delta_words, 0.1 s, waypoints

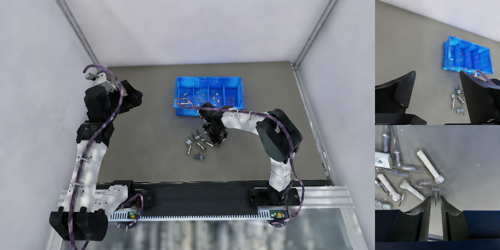R 103 936 408, -7 99 15, 87 -1 49, 17. L -250 651 480, 13 37 92, 92 -39 3, 84. Camera 952, -4 88 47, 100 4 0

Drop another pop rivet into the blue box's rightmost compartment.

R down 1 away 3 tipleft 1 close 17 L right 0 tipaway 0
